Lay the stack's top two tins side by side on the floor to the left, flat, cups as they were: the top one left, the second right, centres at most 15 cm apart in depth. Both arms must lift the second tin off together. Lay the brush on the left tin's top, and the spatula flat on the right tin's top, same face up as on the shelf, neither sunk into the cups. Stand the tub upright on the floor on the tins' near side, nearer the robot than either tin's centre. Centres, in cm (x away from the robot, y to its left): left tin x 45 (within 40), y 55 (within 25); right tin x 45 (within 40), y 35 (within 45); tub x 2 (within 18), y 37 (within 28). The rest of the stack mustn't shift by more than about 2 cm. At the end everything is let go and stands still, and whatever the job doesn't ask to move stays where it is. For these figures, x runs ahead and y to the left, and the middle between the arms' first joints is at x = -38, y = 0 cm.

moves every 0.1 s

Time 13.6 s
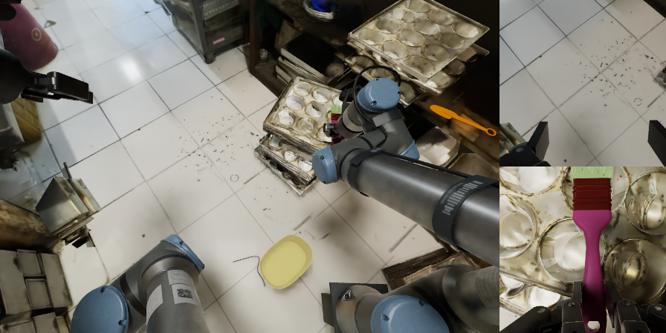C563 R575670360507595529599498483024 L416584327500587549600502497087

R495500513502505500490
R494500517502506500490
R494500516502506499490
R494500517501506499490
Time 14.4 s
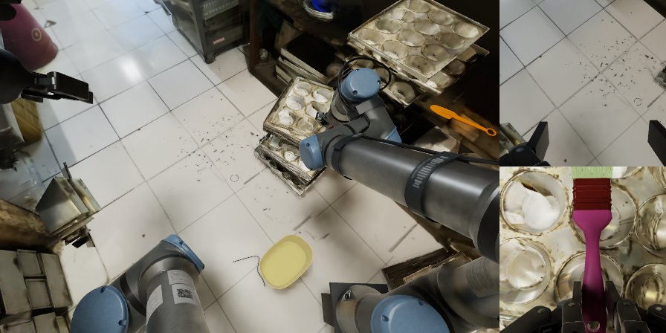C563 R571670370512594531595498470024 L416584327500587549600502497087

R495500513501505499490
R494500516502506499490
R495501515502506500490
R495501514501505499490
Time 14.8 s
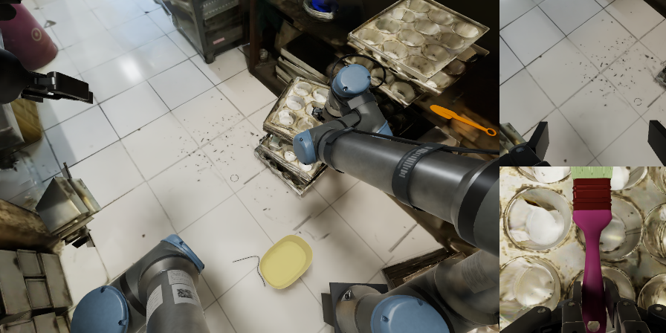C563 R570670376515594531593497463024 L416584327500587549600502497087

R495500513501505500490
R496500511501504499490
R497500509501503500490
R496499509501503499490
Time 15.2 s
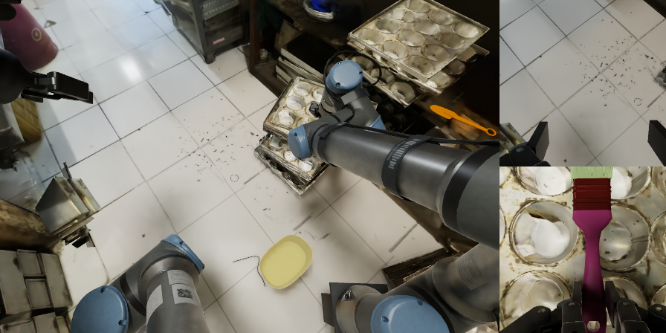C563 R568671379517593532591497458024 L416584327500587549600502497087

R497499508
R497502506501503500490
R498504505
R499505504
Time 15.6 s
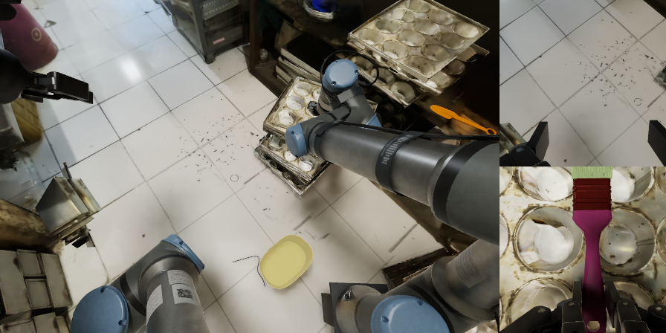C563 R567672381518593532590498456024 L416584327500587549600502497087

R499504504
R499503503500501499490
R499502503
R499502502
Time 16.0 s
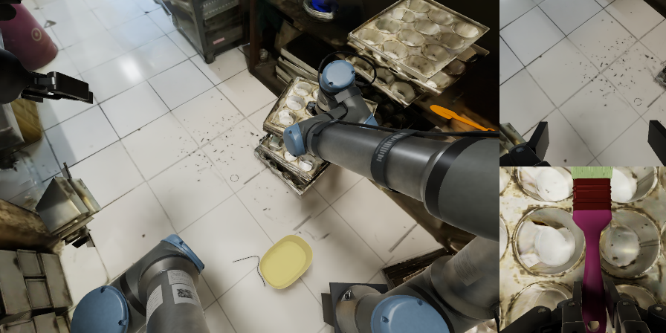C563 R567673382519593531589497455024 L416584327500587549600502497087

R499503502
R499502503501501500490
R499502503
R499501503
